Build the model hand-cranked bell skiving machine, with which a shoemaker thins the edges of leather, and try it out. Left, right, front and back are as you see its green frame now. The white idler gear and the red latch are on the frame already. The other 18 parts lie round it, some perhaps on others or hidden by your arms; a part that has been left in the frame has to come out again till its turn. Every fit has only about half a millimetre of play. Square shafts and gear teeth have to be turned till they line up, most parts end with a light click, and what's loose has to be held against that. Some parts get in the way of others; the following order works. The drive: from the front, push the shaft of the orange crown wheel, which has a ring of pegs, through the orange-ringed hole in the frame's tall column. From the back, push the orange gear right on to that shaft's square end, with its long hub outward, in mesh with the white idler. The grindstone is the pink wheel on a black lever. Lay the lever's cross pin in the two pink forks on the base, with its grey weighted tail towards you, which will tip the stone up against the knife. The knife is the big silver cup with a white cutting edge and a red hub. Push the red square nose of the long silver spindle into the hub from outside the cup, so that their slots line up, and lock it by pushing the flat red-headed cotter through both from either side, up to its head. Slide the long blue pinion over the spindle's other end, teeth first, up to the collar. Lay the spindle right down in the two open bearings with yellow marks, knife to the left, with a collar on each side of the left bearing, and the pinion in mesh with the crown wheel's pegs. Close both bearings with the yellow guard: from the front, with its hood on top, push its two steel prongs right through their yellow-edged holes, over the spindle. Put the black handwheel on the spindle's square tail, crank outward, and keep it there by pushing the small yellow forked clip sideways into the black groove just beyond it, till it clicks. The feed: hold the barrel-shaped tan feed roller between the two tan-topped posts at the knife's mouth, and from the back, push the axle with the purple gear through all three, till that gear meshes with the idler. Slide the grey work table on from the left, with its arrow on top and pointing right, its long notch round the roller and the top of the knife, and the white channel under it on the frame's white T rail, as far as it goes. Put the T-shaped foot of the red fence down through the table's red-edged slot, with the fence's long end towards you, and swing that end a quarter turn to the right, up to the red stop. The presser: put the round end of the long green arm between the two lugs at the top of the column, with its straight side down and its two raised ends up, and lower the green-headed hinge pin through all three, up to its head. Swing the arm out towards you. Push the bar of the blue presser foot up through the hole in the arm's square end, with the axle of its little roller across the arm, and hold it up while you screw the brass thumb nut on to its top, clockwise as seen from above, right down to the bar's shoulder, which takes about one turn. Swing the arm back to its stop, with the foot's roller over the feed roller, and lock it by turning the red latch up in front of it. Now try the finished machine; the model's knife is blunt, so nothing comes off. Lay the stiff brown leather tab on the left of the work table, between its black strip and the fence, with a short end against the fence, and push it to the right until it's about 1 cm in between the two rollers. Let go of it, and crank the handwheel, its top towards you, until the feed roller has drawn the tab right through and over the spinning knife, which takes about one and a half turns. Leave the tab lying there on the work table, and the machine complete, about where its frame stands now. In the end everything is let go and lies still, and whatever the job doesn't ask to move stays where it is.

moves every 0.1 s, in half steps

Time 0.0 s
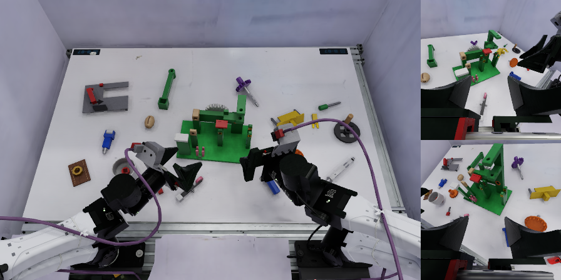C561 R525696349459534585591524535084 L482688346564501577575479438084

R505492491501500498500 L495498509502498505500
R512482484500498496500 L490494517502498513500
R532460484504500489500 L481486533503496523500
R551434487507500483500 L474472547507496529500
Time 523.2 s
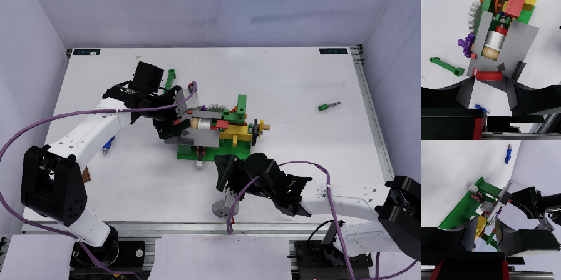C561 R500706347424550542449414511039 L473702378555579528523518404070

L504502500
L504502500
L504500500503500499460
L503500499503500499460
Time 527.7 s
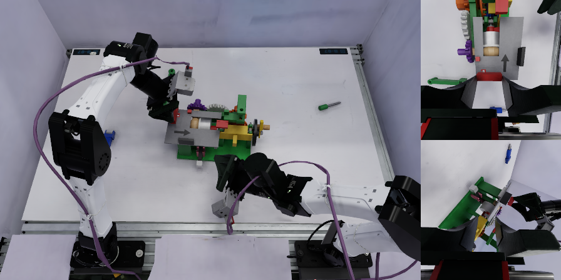C561 R500706347424550542449414511039 L471698383560579493489499401056

L498514499
L498512499
L498512499
L498512499
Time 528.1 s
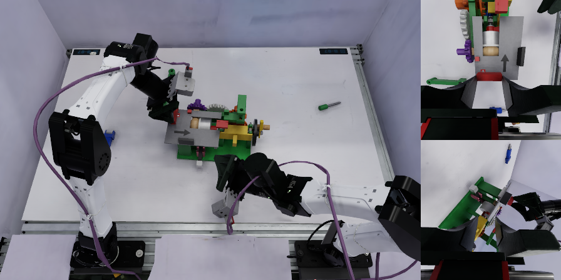C561 R500706347424550542449414511039 L471699383560579492489498401056

L498510499
L497506501
L498506499
hold
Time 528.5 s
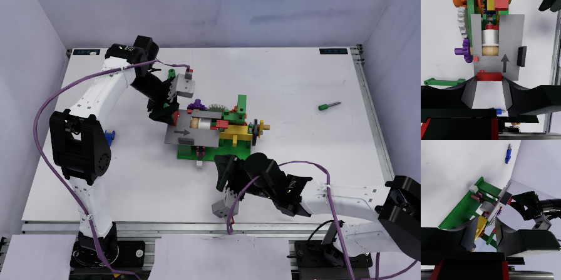C561 R500706347424550542449414511039 L471701383560579492489498401056

hold
L499496502
L497496501
L498496499
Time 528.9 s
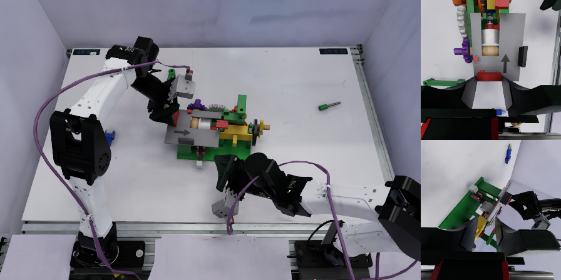C561 R500706347424550542449414511039 L471701383560579492489498401056

hold
L498496499
hold
L498498499
hold
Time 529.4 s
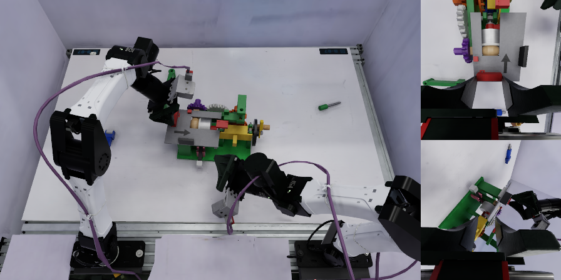C561 R500706347424550542449414511039 L471702383560579492489498401056

hold
L499498497
hold
L499498497
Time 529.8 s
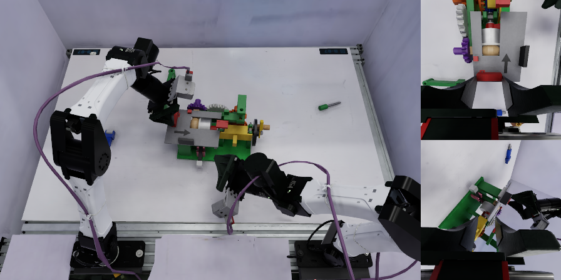C561 R500706347424550542449414511039 L471702383560579492489498401056

L499498497
hold
hold
L501498498
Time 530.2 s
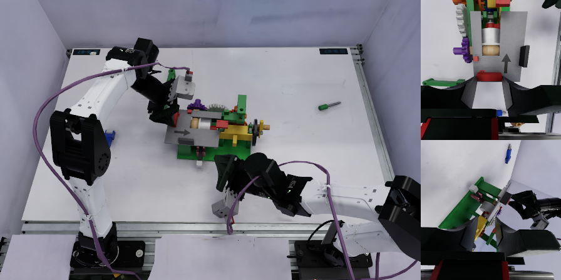C561 R500706347424550542449414511039 L471702383560579492489498401056

L499498497
L499500497
hold
hold
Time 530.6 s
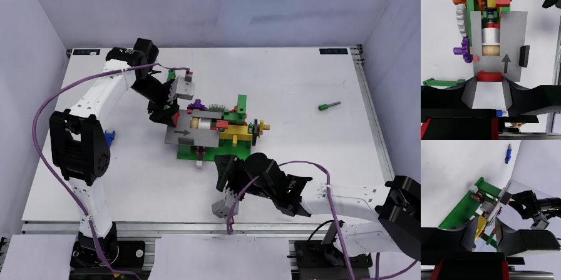C561 R500706347424550542449414511039 L471702383560579493489499401056

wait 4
L500504500
L502508501
L502510501
L500512500
L500510500496500503490
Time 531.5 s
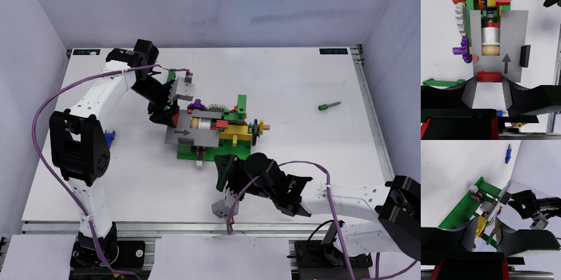C561 R500706347424550542449414511039 L471703383560579493489499401056

L498510499
L498508499
L498510499
L498510499
L497510498
L497510498
L497510498
L497510496
L499510497
L498510499
L498510499
L498510499
L498510499
L498510499
L498510499
L498508499
L498508499
L499508497
L503504499497488501490
L506500501497478498490
L507500504498466499490
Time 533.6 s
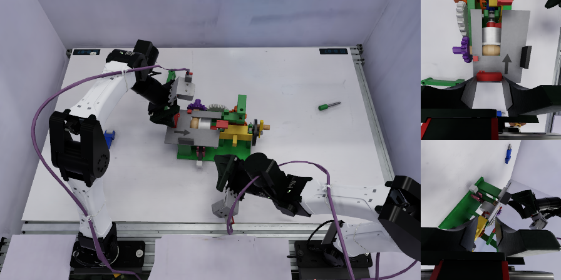C561 R500706347424550542449414511039 L471703383561579495493499400056

L506500506498458499490
L508500507498452499490
L508500507499450502490
L508500507499448502490
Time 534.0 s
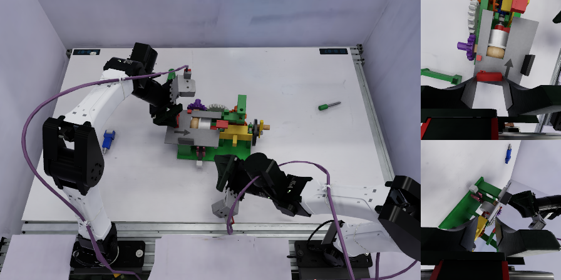C561 R500706347424550542449414511039 L472703384562578506511499401056

L509500509499448502490
L509500509499448502490
L509500509499448502490
L507500508497448501490
